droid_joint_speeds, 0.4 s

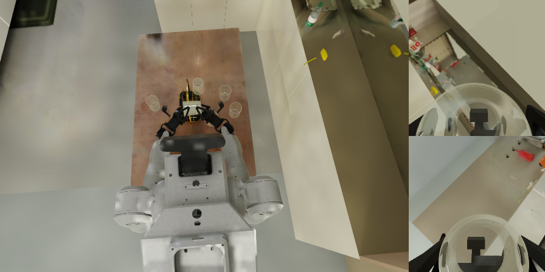R joints 11 -3 8 105 -62 -29 41, 502 -20 325, 53 73 44, 64 0 -77, 70. L joints -10 10 -11 -107 70 23 38, 501 34 333, 55 -70 45, -63 0 77, 89. Camera -33 -21 1410, 32 -2 -95, -7 -100 -1

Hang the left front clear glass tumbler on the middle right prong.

[0.00, -0.01, 0.01, -0.01, 0.00, 0.01, 0.01, 0.36, -0.01, 0.02, 0.03, -0.02, 0.02, 0.02, 0.00, 0.00]
